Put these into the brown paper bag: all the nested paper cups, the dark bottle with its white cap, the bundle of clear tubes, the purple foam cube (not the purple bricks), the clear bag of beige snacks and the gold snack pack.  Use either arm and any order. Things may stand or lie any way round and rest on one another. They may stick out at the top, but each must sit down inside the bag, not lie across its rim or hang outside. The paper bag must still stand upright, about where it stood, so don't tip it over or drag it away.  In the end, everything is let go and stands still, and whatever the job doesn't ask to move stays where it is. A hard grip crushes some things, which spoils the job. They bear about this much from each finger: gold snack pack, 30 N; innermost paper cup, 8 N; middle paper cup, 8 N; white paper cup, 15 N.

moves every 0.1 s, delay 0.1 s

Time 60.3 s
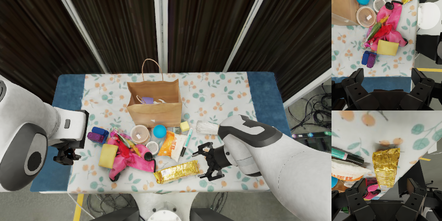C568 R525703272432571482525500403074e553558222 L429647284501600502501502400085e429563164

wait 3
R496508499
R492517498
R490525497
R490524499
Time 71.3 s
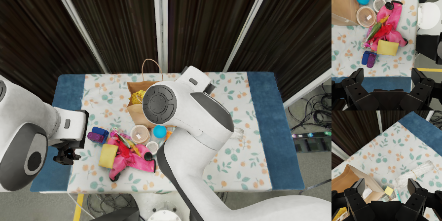C568 R521648321530585542576506435077e554554196 L429647284501600502501502400085e429563164

R512523497497515506500
R511520499497510504500
R509520501498509504500
R510523498498514506500
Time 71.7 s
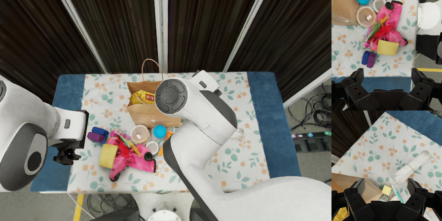C568 R525656321530589534563508423077e553554201 L429647284501600502501502400085e429563164

R509521498497510504500
R508522502498510504500
R507524499498515506500
R507521499497510504500
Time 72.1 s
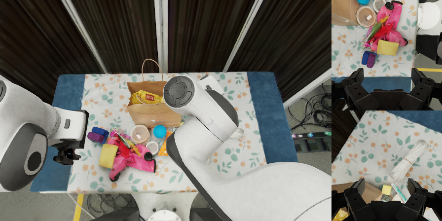C568 R529665319529592526547510412077e552555205 L429647284501600502501502400085e429563164

R506523501498509505500
R505524499498514506500
R505522499497510504500
R504524502497510504500
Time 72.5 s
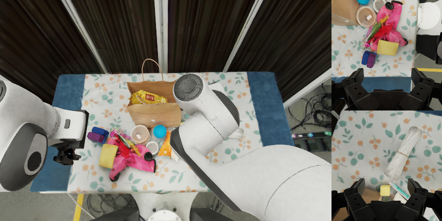C568 R532676319526595517530509405077e550555212 L429647284501600502501502400085e429563164

R503525500498515506500
R504521500498509504500
R504524502498509505500
R502523500497514506500
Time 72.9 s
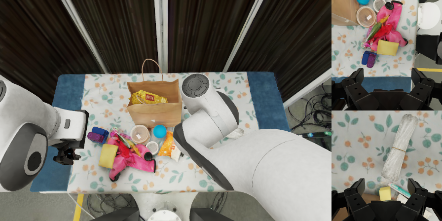C568 R533685318521597510514507401077e548557220 L429647284501600502501502400085e429563164

R503522500497510505500
R501520502499507504500
R499515500499509504500
R502518499498509504500
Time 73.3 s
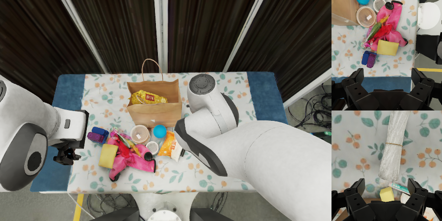C568 R534694318516599504498504400077e547559226 L429647284501600502501502400085e429563164

R502517502498507503500
R500508502499503502500
R499505501499503501500
R499506500500503501500
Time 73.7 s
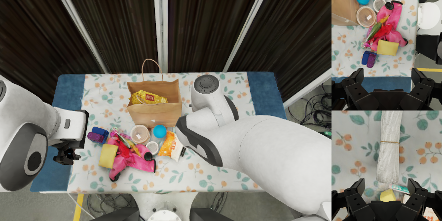C568 R535699318512599501489502401077e546561231 L429647284501600502501502400085e429563164

R500509500499503502500
R500509501499504502500
R501508501499504502500
R500507502500503501500
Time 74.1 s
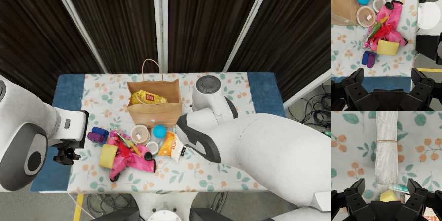C568 R535702318510600499483500401077e546562233 L429647284501600502501502400085e429563164

R500505501
R500502501
hold
hold
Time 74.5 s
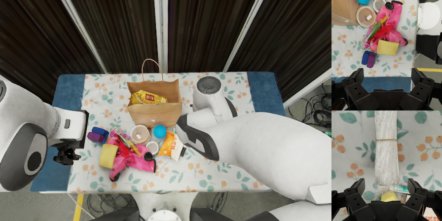C568 R535704318509600499481500402077e545563235 L429647284501600502501502400085e429563164

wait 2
R500510499
R501520499499499500500
R501527499
R501525500500498501500
R501521501
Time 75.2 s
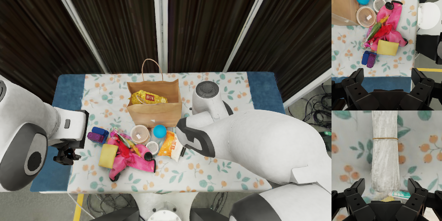C568 R535712317509600498483499402077e544566240 L429647284501600502501502400085e429563164

R501520500
R500514500500500500460
R500505501501500500460
R500499501501500500460
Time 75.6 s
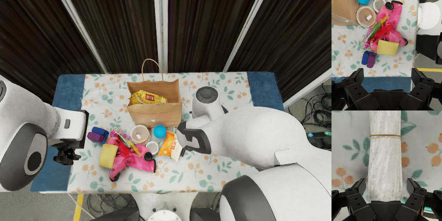C568 R536719317509600498483499401069e543569245 L429647284501600502501502400085e429563164

R500499500500500500460
R500500499500500500460
R499500500500500500460
R500486500500500500460
